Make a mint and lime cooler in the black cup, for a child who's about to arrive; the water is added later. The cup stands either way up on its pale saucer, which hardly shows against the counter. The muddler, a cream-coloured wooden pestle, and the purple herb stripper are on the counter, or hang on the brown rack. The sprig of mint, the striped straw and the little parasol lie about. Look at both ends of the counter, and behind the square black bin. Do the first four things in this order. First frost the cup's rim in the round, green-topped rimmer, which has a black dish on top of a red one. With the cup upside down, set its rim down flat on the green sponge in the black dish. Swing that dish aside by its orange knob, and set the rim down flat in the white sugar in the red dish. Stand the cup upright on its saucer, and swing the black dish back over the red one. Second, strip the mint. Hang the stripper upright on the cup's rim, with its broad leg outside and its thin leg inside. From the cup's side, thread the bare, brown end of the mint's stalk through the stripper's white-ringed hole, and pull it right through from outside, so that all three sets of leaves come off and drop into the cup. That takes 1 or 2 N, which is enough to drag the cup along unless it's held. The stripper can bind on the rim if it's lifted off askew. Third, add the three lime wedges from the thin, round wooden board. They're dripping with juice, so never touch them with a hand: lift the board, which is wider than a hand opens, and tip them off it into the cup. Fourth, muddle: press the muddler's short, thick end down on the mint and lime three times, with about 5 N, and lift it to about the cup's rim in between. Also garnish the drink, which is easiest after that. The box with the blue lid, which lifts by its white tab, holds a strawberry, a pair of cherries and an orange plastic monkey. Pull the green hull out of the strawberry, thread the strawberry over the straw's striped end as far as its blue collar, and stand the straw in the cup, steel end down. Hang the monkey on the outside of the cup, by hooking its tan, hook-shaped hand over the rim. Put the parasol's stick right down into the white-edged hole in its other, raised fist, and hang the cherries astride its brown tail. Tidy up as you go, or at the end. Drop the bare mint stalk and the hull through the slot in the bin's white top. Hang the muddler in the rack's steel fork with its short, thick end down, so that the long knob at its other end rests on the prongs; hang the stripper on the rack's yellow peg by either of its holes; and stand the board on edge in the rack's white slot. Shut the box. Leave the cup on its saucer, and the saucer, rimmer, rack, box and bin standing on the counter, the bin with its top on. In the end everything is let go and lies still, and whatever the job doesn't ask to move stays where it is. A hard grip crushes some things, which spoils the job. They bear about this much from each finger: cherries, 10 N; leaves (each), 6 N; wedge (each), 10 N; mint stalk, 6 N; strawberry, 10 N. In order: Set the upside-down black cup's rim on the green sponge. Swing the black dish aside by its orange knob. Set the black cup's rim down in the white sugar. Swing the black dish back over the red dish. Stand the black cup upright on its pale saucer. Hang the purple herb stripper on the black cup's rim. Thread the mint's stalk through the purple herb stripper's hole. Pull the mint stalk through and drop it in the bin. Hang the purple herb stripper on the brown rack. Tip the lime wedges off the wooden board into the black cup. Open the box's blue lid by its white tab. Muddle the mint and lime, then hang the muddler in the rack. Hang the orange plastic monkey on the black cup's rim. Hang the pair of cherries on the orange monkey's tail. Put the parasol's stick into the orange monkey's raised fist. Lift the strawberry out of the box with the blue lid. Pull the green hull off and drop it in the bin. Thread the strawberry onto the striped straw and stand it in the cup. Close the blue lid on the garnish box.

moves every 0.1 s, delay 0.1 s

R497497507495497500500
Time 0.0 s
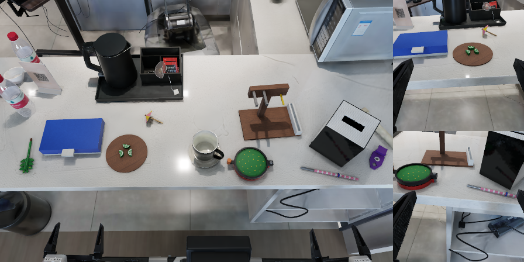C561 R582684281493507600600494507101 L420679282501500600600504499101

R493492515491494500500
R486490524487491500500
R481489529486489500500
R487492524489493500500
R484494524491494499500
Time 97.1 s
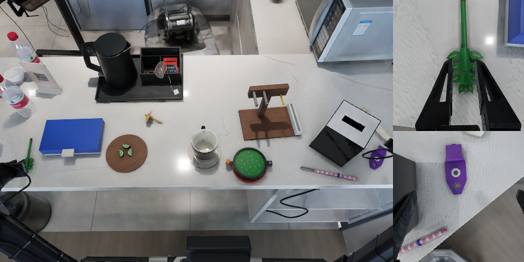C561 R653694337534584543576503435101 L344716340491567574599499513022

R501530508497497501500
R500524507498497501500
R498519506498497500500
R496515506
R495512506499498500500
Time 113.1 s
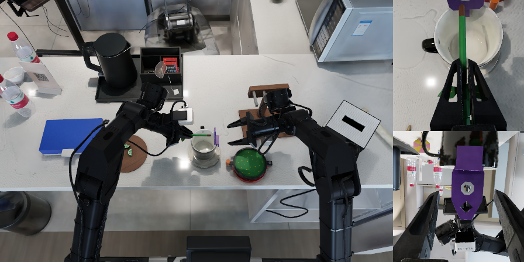C561 R520694354414552505497505400055 L491694353571570507501510400007

R493494498514504490500
R493496498514504490500
R494497497514504490500
R494497496514504491500
R494497496514504491500
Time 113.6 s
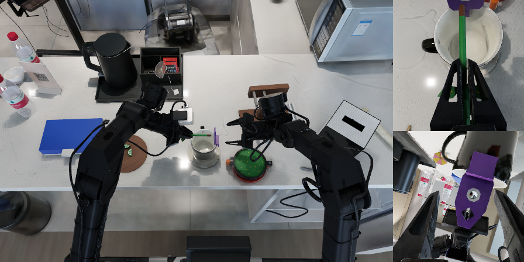C561 R519694355426563525492528404055 L491694353571570507501510400007

R495498495514504491500
R495498495515504491500
R496498494515505491500
R496498492514505492500
R496498491514505492500
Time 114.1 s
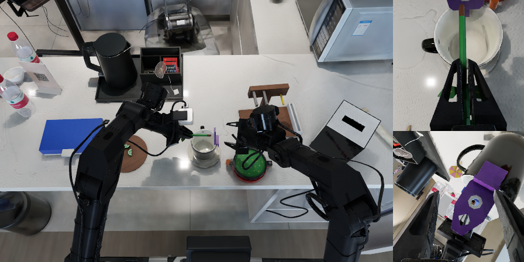C561 R518693355443564551489556418055 L491694353571570507501510400007

R496499491514505492500
R496499489514505492500
R497499489514505492500
R497498488514505492500
R498498487514506493500
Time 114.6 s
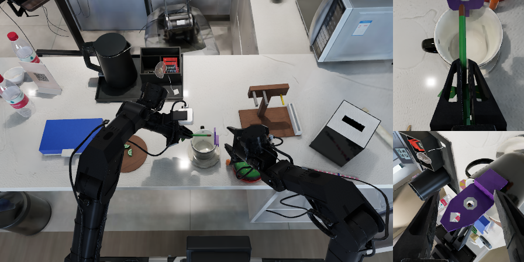C561 R518693352459557571491575435055 L491694353571570507501510400007

R498499486513505494500
R498500487510504494500
R498500489508504495500
R498499491508503496500
R498499491508503497500
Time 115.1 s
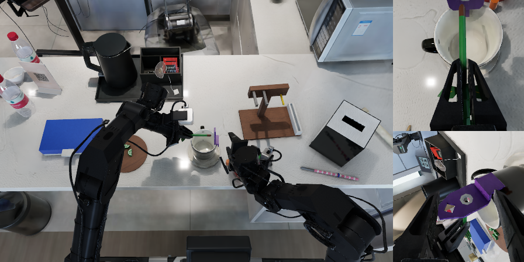C561 R519692348474544586494588453055 L491694353571570507501510400007

R498500490507503497500
R497502493503501498500
R497502496
hold
hold
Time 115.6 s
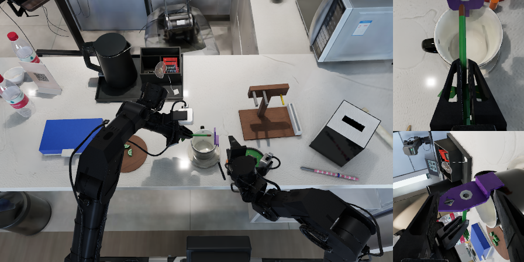C561 R519691345479536591496592462055 L491694353571570507501510400007

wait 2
L500500499501500497500
L500500499501500494500
L500500498500500494500
L500500499500500494500
L502501500500500496500
L504502501
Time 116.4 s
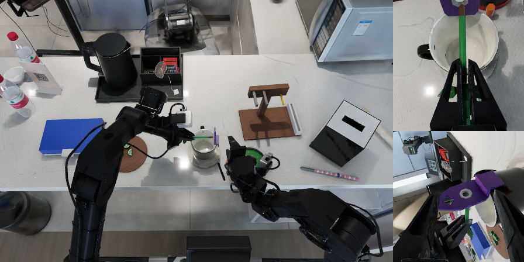C561 R519691345479536591496592462055 L493695352576564506500509400007

L507500501
L508500501
L512500500
L515500501
L516501500
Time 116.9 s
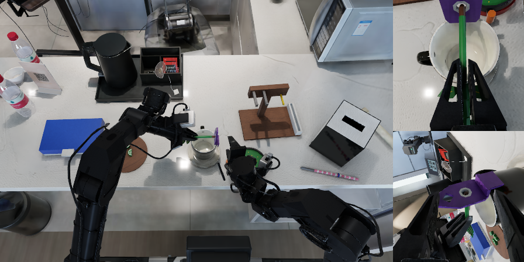C561 R519691345479537591496592462055 L496695352577563507501509400007

L514501500
L510501501
L509501501
L508501501
L508501501
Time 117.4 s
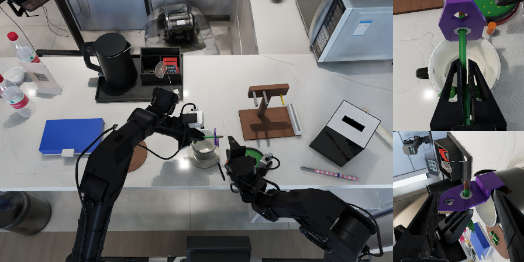C561 R519691345479537591496592462055 L501695352577563506501509400007

L508501501
L506501500
L503501500
hold
hold
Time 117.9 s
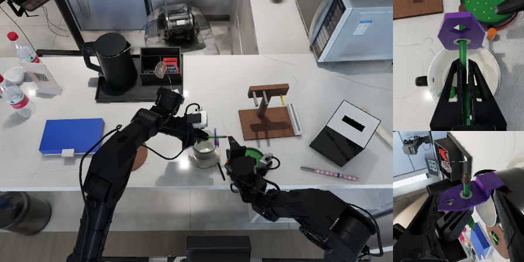C561 R519691345479537591496592462055 L504695352577563506501509400007

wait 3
R497503507500500497468
R495506513500501494468
R495506516499501494481
R497504510499501497500
R499502509
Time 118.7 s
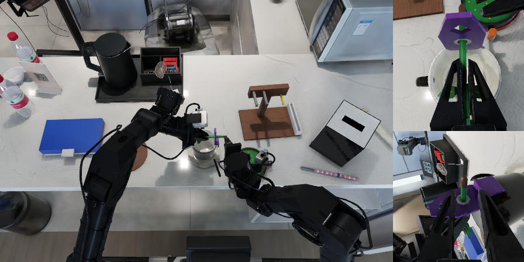C561 R517693348481538590502592461024 L504695352577563507501509400007

R499503509500500499500
R500504510
R500504510
R500503509
R499503509
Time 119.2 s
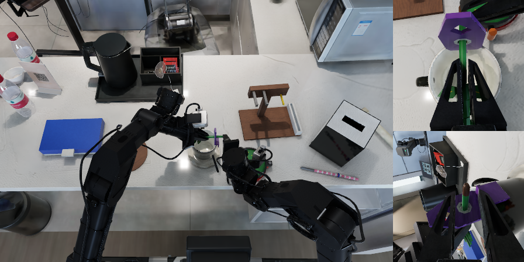C561 R516694352482538591503592461024 L504695352577563507501509400007

R500502508
R501502505
R502501503
R501500502
R501500502
R501500502
R501500502
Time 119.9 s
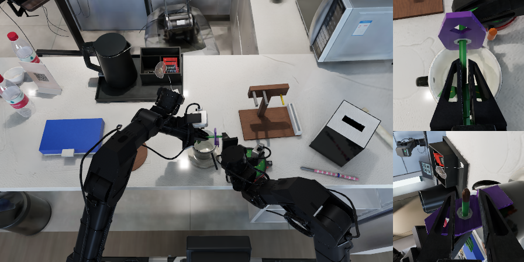C561 R516695353482538591503592461024 L504695352577563507501509400007

hold
hold
hold
R500500500500500500485
R500500500500500500485
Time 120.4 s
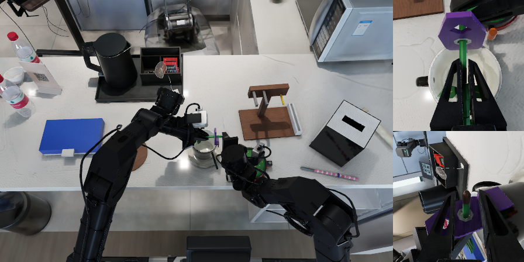C561 R516695354482538591503592461020 L504695352577563507501509400007

R500500500500500500493
hold
hold
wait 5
L500500500500500501515
L500500500500500501515
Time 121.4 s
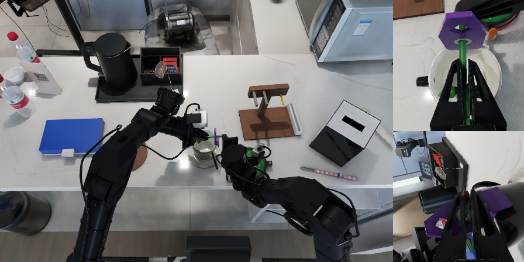C561 R516695354482539590503592461008 L504695352577563507501509400007

L501500500500500500508
hold
L495494500
L490488499501500499500
L481481500
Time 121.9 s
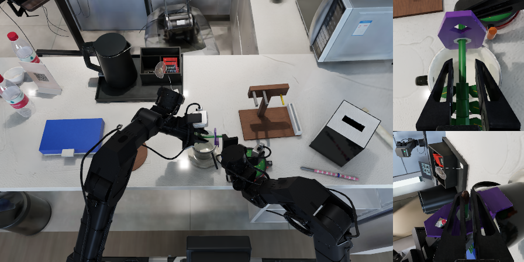C561 R516695354482539590503592461008 L504695352577564506501509400021

L474474500501500498500
L484479502498499493500
L498486504496498489500
L503495503496498490500
L504500501496499491500
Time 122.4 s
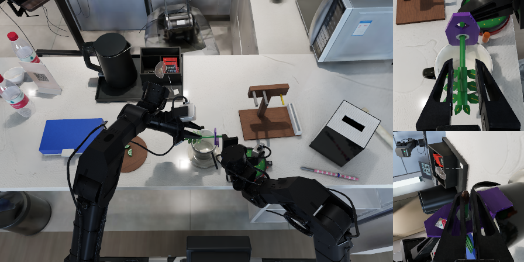C561 R516695354482539590503592461008 L499687352583556505502505400021

L505501500495500490500
L503501500496500492500
L499501501499500497500
L498500501
L498499502
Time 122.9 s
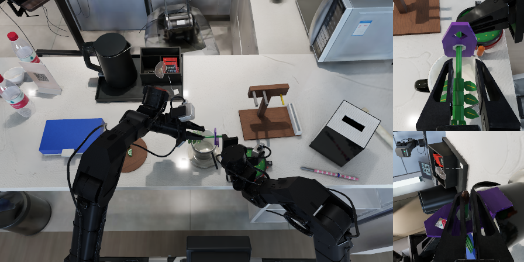C561 R516695354482539590503592461008 L501687351589546501502499400021

L498499502
L498499502
hold
hold
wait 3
L500500500500500500536
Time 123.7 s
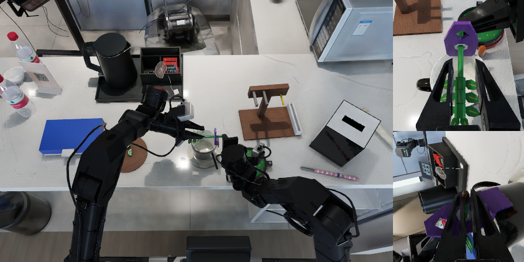C561 R516695354482539590503592461008 L500687352589546502502499400021

L500500500500500500536
L500500500500500500521
hold
hold
hold
